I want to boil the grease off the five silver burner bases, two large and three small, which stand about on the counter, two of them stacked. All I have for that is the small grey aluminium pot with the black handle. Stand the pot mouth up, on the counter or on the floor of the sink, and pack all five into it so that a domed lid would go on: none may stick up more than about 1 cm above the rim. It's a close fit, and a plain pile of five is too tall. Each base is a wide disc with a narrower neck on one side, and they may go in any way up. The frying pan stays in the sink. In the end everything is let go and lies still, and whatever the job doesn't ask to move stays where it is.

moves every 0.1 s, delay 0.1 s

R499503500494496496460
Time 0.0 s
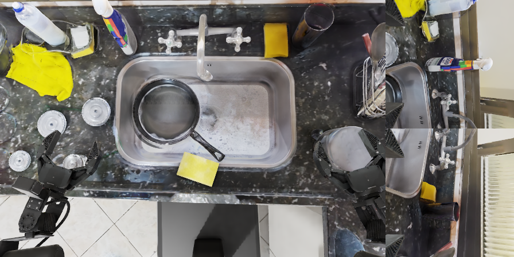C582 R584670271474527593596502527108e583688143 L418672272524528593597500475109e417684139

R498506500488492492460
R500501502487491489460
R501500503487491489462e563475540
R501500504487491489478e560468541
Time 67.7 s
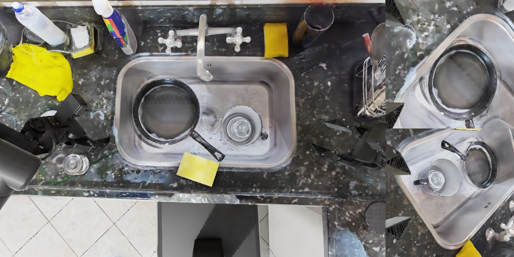C582 R579684269446576535554499584067e633628164 L418700277530592524570496428108e372634191

L463501502499491502500e497486491
L463501502498490503500
L463501502498490503500
L464501503499490502500
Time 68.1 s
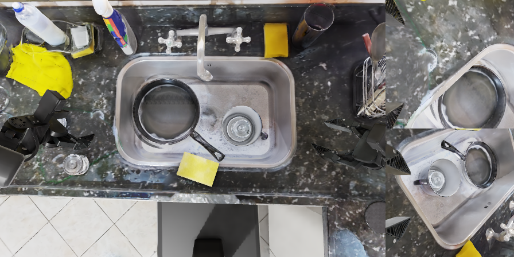C582 R579684269446576535554499584067e633628164 L404701278524594526579497438108e372630188

L462501502499490502500
L464502501499491502500
L467502501499491502500
L472502501498492502500
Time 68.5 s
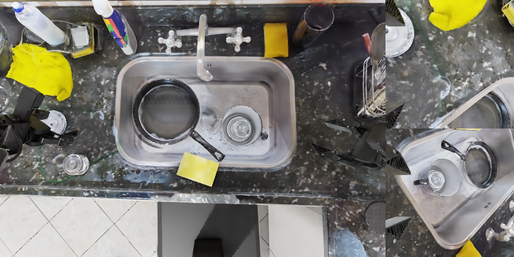C582 R579684269446576535554499584067e633628164 L389701279518594528586499449108e371628187

L476501501498494501500
L489500501
L490500501500497501500
L489500501500497501500
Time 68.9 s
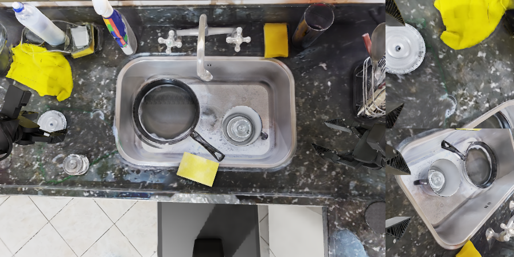C582 R579684269446576535554499584067e633628164 L382702279515595527589499455108e371629188

L488500500500497501500
L490500500
L491500501500498500500
L492501500499497500500
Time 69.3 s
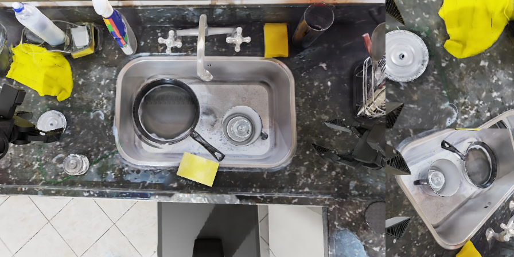C582 R579684269446576535554499584067e633628164 L378701280513595528591500458108e371629188

L492501500
L493500501500498500500
L495500500
hold
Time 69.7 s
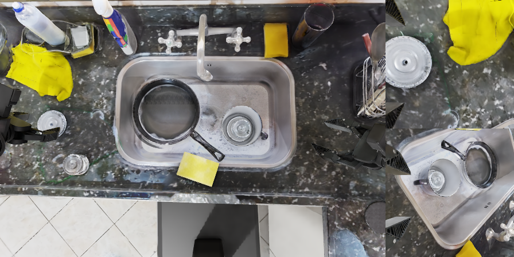C582 R579684269446576535554499584067e633628164 L376702280512595527592499461108e371629188

hold
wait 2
L498508501498500502500
L498515501496500502500
L503517500496501500500
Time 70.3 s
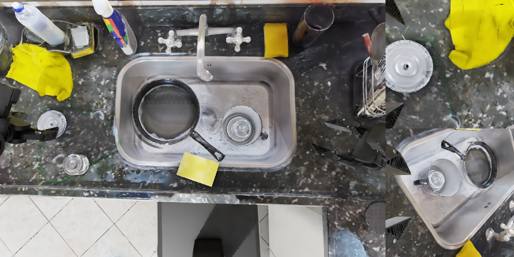C582 R579684269446576535554499584067e633628164 L375705280510596525592500461108e372631189

L501509500
L500507500498500501500
L500508501497500501500
L502509500
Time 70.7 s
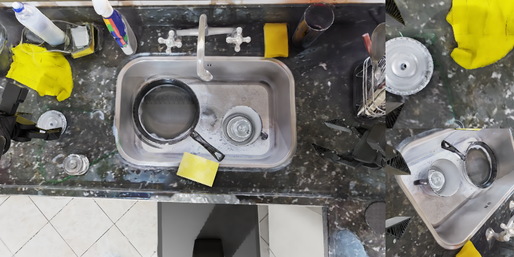C582 R579684269446576535554499584067e633628164 L375709280509597521592500460108e373635192

L500507500498500501500
L499507500
L502508501498500500500
L500506500
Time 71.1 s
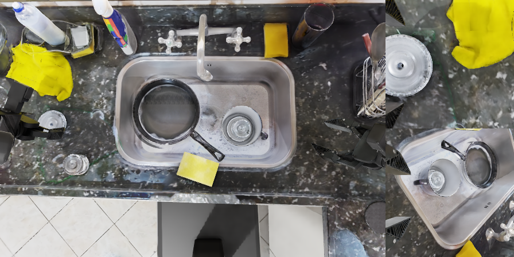C582 R579684269446576535554499584067e633628164 L374711280508598519592500460108e373637194

L502504500
hold
hold
hold
L501501499499500500460
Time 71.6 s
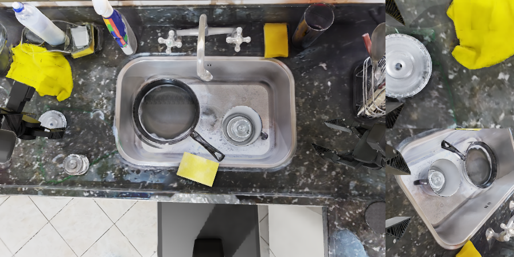C582 R579684269446576535554499584067e633628164 L375712280508598519592500460108e374637195

L502501498499500500460
L502500499500500500460
L501500500500500500460
L500500500500500500460
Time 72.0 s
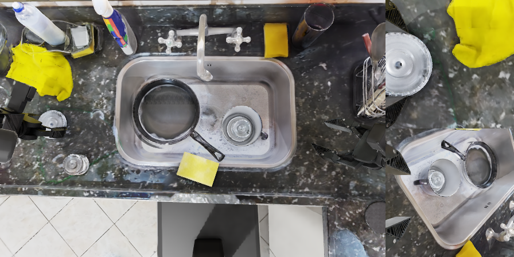C582 R579684269446576535554499584067e633628164 L375713280508598518592500460094e374637195

L500499500500500500460
L504479499501501500490
L507459499502503499490
L514459503505507499490
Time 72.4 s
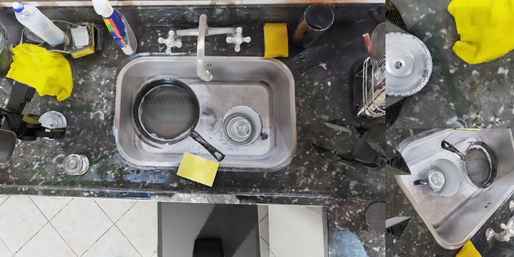C582 R579684269446576535554499584067e633628164 L377705279510598518591499459094e373635194

L522471502506510498490
L529478500506512496490
L528480499507512497490
L529483499506511497490
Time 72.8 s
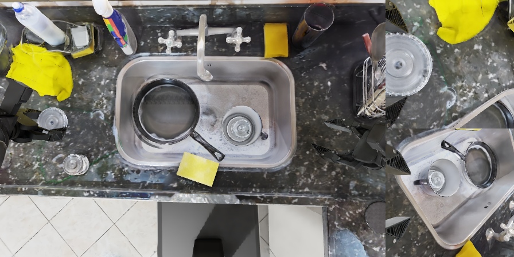C582 R579684269446576535554499584067e633628164 L388695279518595525583499445094e372629189

L531486499505511497490
L533489499505511497490
L533492498504510498490
L533495498503510499490
